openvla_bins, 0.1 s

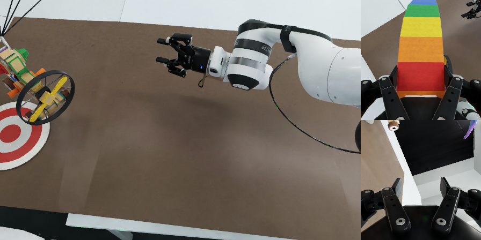R -67 -219 897, -96 -26 12, 11 -71 -69, 64. L -464 -270 617, 32 11 94, 78 54 -32, 75. Camera 859, -1 -49 -87

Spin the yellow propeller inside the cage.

128 128 128 128 128 128 186 120 134 127 128 130 131 100
